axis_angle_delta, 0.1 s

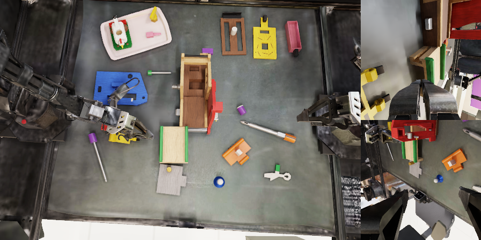R -50 -250 250, 1 70 -72, 6 -72 -70, 62. L -67 128 41, -16 -85 -51, -8 -50 86, 0. Camera -225 26 863, 25 2 -97, 5 -100 0

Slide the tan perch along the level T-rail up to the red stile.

right position: -0.2 0.2 -0.4; rotation: -0.67 -0.57 0.47 1.3; gripper: 6.3
left position: 0.3 -0.4 -0.4; rotation: 0.10 -0.80 0.60 0.6
